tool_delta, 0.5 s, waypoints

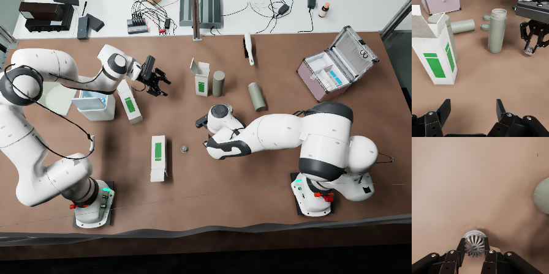R 53 1191 451, -1 100 1, 80 0 60, 32. L -190 1086 714, 76 63 -15, -19 -1 -98, 72. Camera 1226, 1 93 38, 100 -1 0

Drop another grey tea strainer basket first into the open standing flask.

R538501361511544438468 L586544480487542477501
